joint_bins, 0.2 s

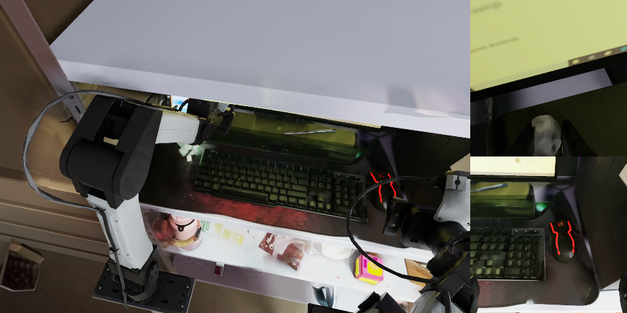R joints -41 28 42 -55 -34 -26, 191 -272 231, 85 1 -53, 1 -100 0, 98. L joints -10 101 53 11 -5 9, 471 165 104, 81 -5 -59, -19 -96 -19, 18. Camera -119 7 718, 58 11 -80, 20 -98 1

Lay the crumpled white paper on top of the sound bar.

128 128 128 128 128 128 255 128 128 129 126 128 128 39
